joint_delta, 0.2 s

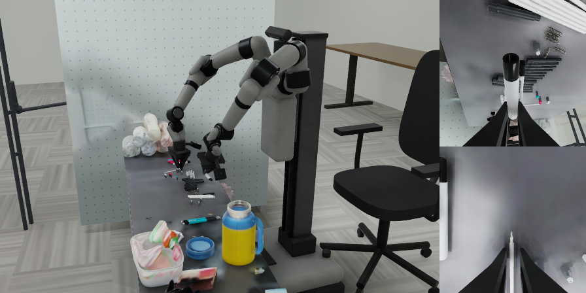R joints -63 37 -90 -76 -72 -45 -23, 382 -190 12, 0 0 -100, -26 97 0, 13. L joints -84 33 -119 -95 -121 -2 9, 337 59 86, 14 -49 -86, 98 16 7, 9. Camera 856 1708 826, -31 -89 -34, -94 33 0

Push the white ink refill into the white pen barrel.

R504498500504496502502494 L500500500500500500500494
